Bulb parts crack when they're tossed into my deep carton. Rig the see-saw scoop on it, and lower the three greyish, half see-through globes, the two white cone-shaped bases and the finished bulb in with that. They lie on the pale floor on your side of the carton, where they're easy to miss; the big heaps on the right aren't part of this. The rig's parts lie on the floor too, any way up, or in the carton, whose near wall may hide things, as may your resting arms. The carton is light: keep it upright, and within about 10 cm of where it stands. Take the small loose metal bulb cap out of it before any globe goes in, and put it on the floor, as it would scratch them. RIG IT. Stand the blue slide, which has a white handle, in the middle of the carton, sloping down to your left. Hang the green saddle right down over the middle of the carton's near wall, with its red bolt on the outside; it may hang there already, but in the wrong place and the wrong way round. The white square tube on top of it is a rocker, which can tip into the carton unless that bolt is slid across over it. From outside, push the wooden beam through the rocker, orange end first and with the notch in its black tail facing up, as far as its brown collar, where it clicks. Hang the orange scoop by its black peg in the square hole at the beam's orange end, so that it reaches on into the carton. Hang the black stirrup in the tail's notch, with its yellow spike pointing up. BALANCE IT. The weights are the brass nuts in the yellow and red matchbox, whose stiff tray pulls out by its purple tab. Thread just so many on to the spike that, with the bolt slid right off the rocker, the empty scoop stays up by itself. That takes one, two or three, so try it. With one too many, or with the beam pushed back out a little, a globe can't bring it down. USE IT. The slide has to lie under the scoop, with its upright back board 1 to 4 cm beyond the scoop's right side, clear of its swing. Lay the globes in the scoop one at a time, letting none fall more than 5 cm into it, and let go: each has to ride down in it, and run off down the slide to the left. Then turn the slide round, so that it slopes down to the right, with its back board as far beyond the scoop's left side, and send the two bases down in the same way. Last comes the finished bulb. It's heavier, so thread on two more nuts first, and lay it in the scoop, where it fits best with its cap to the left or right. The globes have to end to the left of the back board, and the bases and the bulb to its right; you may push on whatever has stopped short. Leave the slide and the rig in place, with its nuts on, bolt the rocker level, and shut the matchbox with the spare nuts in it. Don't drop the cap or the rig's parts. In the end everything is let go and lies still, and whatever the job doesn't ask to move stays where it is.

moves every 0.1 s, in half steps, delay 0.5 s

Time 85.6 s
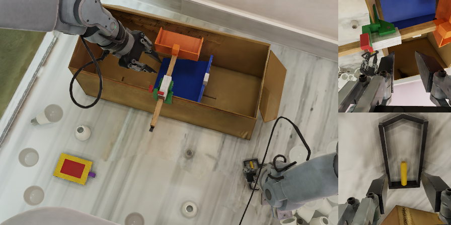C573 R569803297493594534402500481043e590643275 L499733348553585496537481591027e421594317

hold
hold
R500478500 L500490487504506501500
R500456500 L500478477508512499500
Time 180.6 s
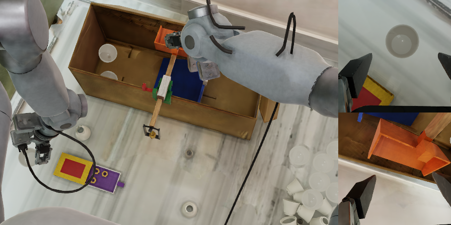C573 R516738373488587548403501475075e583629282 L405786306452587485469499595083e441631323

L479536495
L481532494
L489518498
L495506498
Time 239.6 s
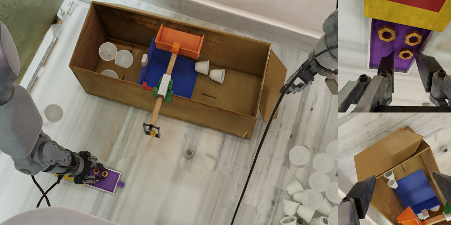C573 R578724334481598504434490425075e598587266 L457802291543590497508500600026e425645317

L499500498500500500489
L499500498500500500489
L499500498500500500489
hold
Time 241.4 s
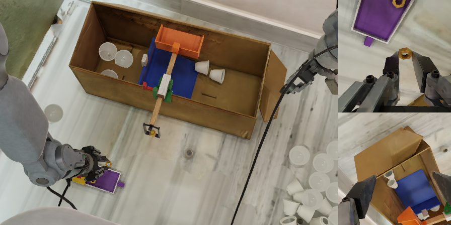C573 R578724334481598504434490425075e598587266 L465784299527594522470486595018e424634320

L564440497506448475490
L553448501503450472490
L547454507502450470490
L532466521502456476490
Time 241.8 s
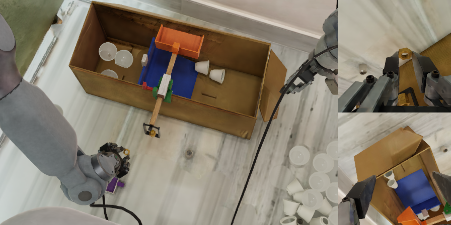C573 R578724334481598504434490425075e598587266 L479769303516589542435477573018e425637319

L526480527504464480490
L515490531504476488490e467536478
L508496523504486492490e462536475
L500500513501490496490
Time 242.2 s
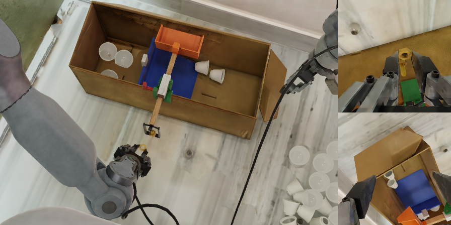C573 R578724334481598504434490425075e598587266 L490758304515584551410491542018e424644317

L502500506
L499498504
hold
hold
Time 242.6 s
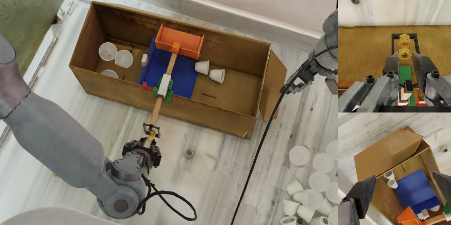C573 R578724334481598504434490425075e598587266 L494755309514582556403499525018e421649315

hold
hold
L503502516
L506504530
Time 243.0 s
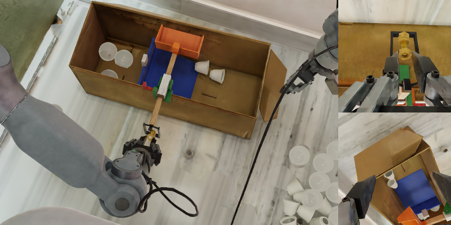C573 R578724334481598504434490425075e598587266 L494755309513582556403500523018e419650314

L505504534
L505504528e482512489
L503504516e483514489
L501504504
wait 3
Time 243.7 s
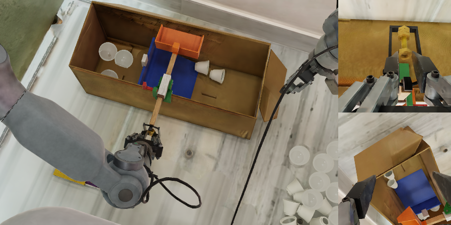C573 R578724334481598504434490425075e598587266 L495756314513582556403500524018e417650313

hold
L502502499
L502508499
L502512499
L499516498e491522486
L499520498e488526483
L495516498
L498506501
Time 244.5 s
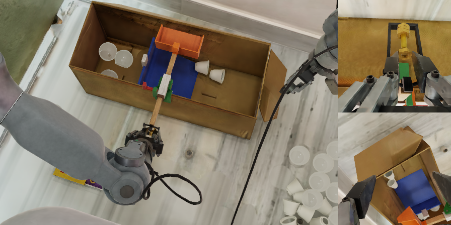C573 R578724334481598504434490425075e598587266 L495757315513582556403500523018e416652312

hold
hold
hold
hold
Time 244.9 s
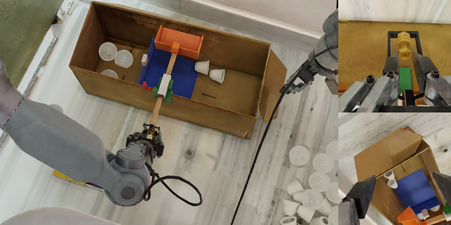C573 R578724334481598504434490425075e598587266 L495760315513582556403500523018e415655310

L498500501500500500514
hold
hold
L500500500500500500494
L500500500500500500491
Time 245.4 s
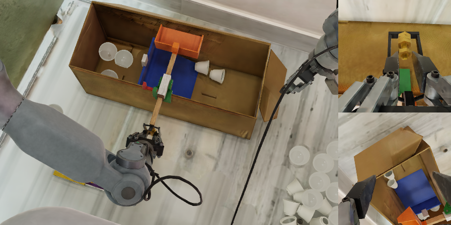C573 R578724334481598504434490425075e598587266 L495760315513582556403500523018e415655310

L500500500500500500493
hold
hold
hold
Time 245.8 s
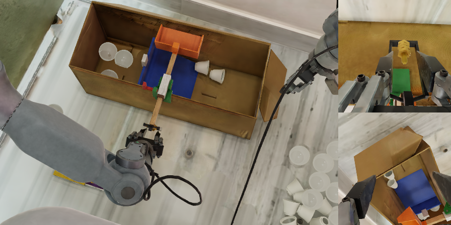C573 R578724334481598504434490425075e598587266 L495760315513582556403500523028e415655310

hold
L499486490
L495472480
L497468478
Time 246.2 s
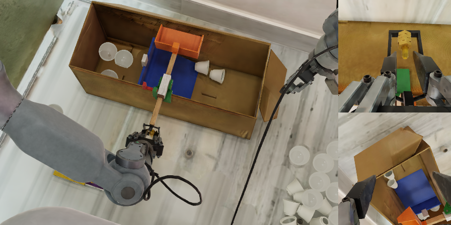C573 R578724334481598504434490425075e598587266 L495760315513582556403500523022e414655310

L497470480
L498482488e490504495
L499494496e491506492
hold
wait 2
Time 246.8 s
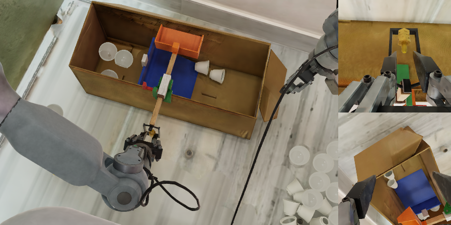C573 R578724334481598504434490425075e598587266 L494755311513582556403500523022e414654310

L492506496499508504500
L485510494496514508500
L479516488497530516500
L476520485497542522500
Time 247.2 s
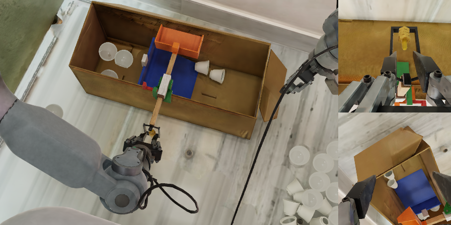C573 R578724334481598504434490425075e598587266 L494754311514582556403500523022e412654310

L476522481496548527500
L481518481497548528500
L489514480498548530500
L495514479498550530500
L495514480500550530500
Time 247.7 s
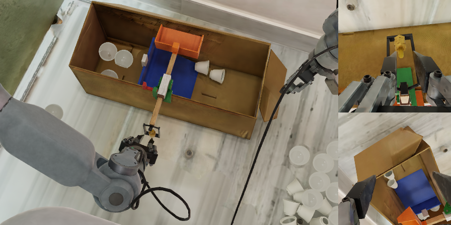C573 R578724334481598504434490425075e598587266 L491758308516585551410491543022e412651311

L492514484500548530500e565468528
L492516484498548530500e573468528
L491514486498548532500
L488516483497548533500
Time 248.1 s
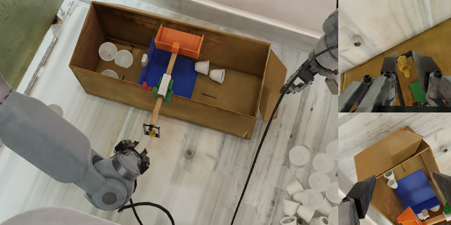C573 R578724334481598504434490425075e598587266 L488761303513589543435475572022e417645315

L487518481496548531500
L480524484493548530500
L473528484490548531500e590464509
L446542489482540521500e558454510
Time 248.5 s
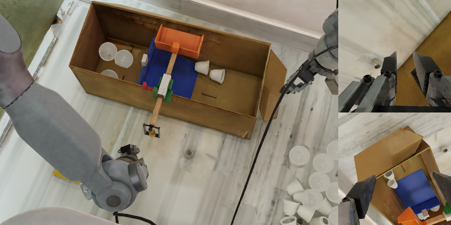C573 R578724334481598504434490425075e598587266 L485765298507592538472465589022e429640319

L423554497476536510500
L389562509472514493500
L384564514470494474500
L382566519471484465500
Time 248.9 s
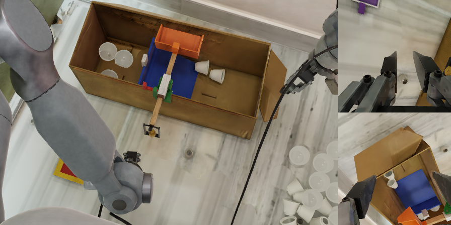C573 R578724334481598504434490425075e598587266 L481770292498595530512470595022e440635322

L393566522476480460500
L412564522484484465500
L430562518488492472500
L464548512493500481500
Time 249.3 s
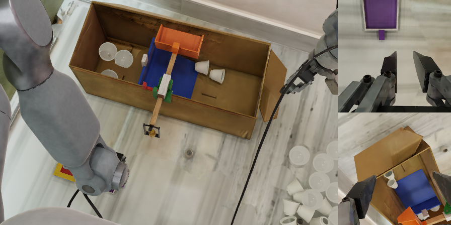C573 R578724334481598504434490425075e598587266 L466782291511599509524489596022e435630322

L477536512499504490500
L498516507500504494500
L498506505
hold
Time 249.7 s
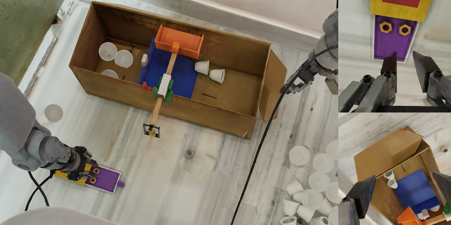C573 R578724334481598504434490425075e598587266 L452794292538592496513499599022e415634317

hold
hold
L504508499
L508514499
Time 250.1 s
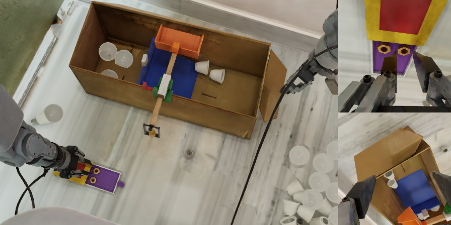C573 R578724334481598504434490425075e598587266 L449798294542591495514499599022e413640315

L508510497
L502504499
L500500500
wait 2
L504508501
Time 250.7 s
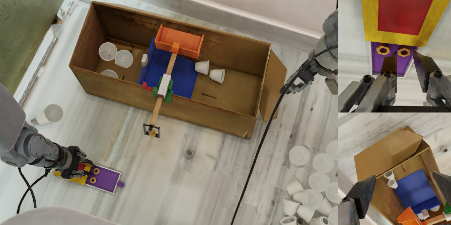C573 R578724334481598504434490425075e598587266 L450800294542590495515499599022e413641315

L509516501
L506514500
L500506500
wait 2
L500500500500500500485
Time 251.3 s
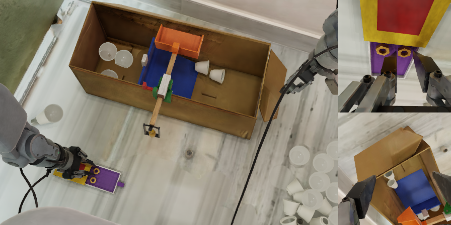C573 R578724334481598504434490425075e598587266 L451801294542591495515499599022e414642315

L500500500500500500485
L500500500500500500490
L500500500500500500490
L500500500500500500490
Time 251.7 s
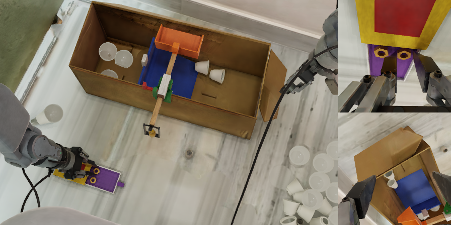C573 R578724334481598504434490425075e598587266 L451802294542591495515499599022e415644315

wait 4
L504478499
L508454499
L554442511486512496490
L597442517475524494490
L624436542478520493490
L619432539480512496490
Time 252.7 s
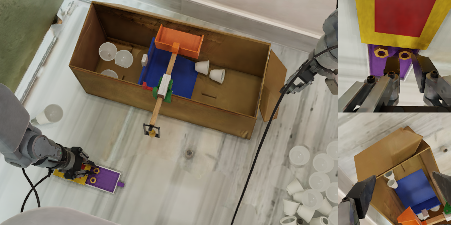C573 R578724334481598504434490425075e598587266 L451801294542591494515499599017e416642315

L610428530484492501490
L607424529492474507490
L577430509499460509490
L557438499505450509490
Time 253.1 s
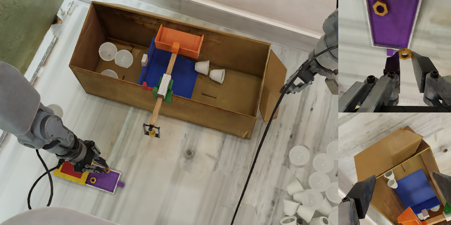C573 R578724334481598504434490425075e598587266 L467789295543587476526514596017e421633319

L526450489508444510490
L520454485509446508490
L511462483510446505490
L509464484512446504490
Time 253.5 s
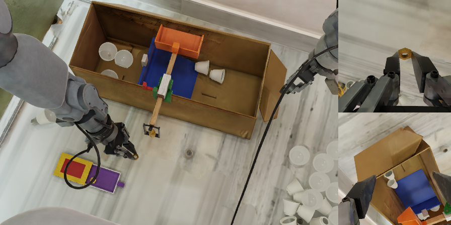C573 R578724334481598504434490425075e598587266 L487775301543588478508521597017e425623321

L507468483511444502490e485528494
L509468482513446500490e499540498
L508472487513446500490
L511472490512446498490
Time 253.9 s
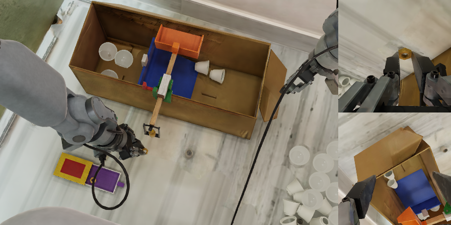C573 R578724334481598504434490425075e598587266 L490767303541591504465511593017e419620320

L515474501513448495490
L517476507514448493490
L516484516514456491490
L515490520510464492490e496564482
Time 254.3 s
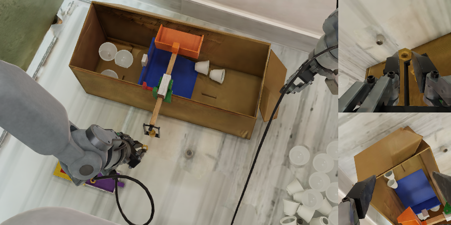C573 R578724334481598504434490425075e598587266 L490761303531590530429501571017e418627319

L508494525507476496490e478554478
L506498517504484494490
L501500510503492497490
Le494510494
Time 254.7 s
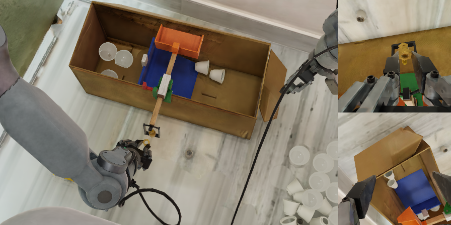C573 R578724334481598504434490425075e598587266 L492756306520584550408499540017e421639318

Le492508496
hold
hold
hold
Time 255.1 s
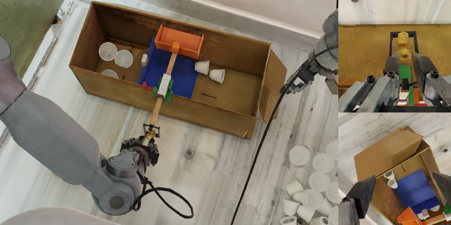C573 R578724334481598504434490425075e598587266 L493755310516582555404500528017e420646316

L501500516
L505502528
L509502531
L507504525e476514487
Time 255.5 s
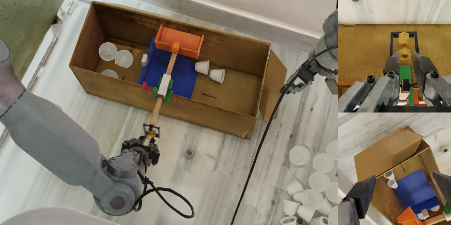C573 R578724334481598504434490425075e598587266 L493756309516582555404500528017e419647315

L503502514e476516487
hold
hold
hold
hold
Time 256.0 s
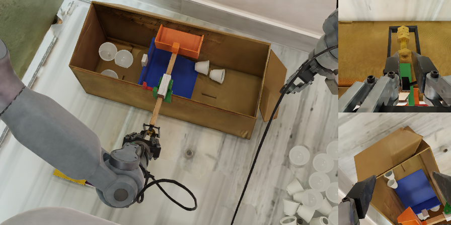C573 R578724334481598504434490425075e598587266 L495756315516582556404500528017e418647315

L503502497
L503502497
L503500497
Le496508495
Le494508496
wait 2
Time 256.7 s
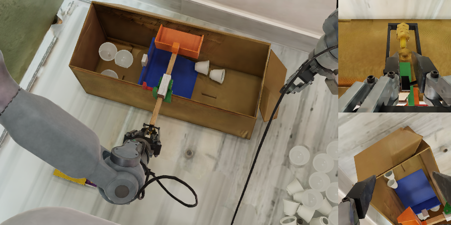C573 R578724334481598504434490425075e598587266 L495757315516582555404500528017e416648313

hold
L498500501
L499502503
L501508502
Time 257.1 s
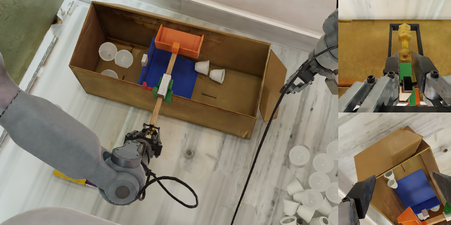C573 R578724334481598504434490425075e598587266 L495757314516582555404500528017e415649313

L501512502
L500518500e488524485
L501522497e486528484
L497516497
L500506500
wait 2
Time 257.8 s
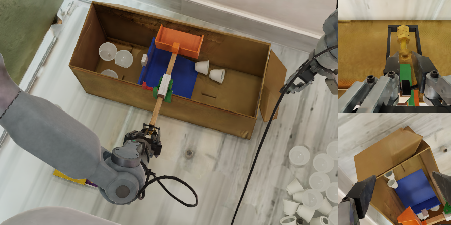C573 R578724334481598504434490425075e598587266 L495758315516581556404500528017e415650312

hold
hold
hold
hold
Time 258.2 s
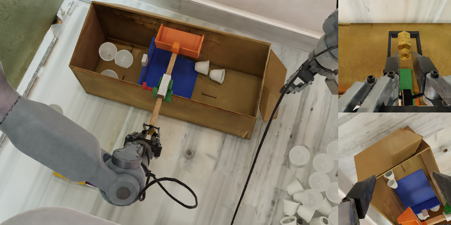C573 R578724334481598504434490425075e598587266 L495760314516582555404500528017e414653311

L500500500500500500514
hold
hold
L500500500500500500494
L500500500500500500492
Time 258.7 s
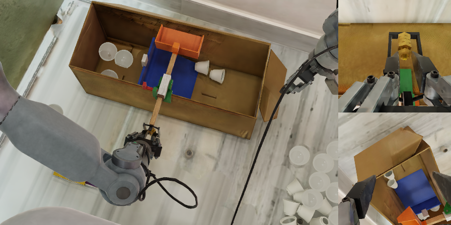C573 R578724334481598504434490425075e598587266 L495760314516582555404500528017e414653311

L500500500500500500494
hold
hold
hold
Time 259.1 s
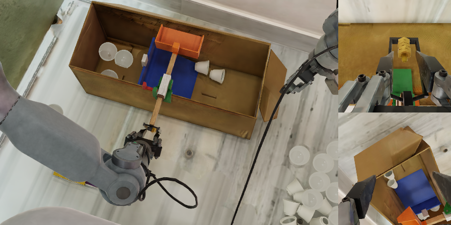C573 R578724334481598504434490425075e598587266 L495760314516582555404500528027e414653311

hold
L497486491
L496472482
L497468478
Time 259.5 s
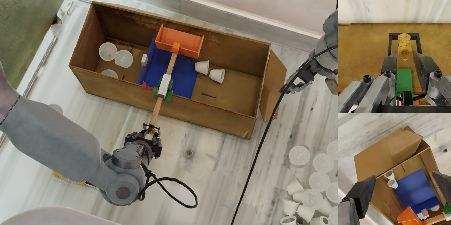C573 R578724334481598504434490425075e598587266 L495760314516582555404500528022e414653311

L495470480
L495482487e487502494
L500494494e492506494
hold
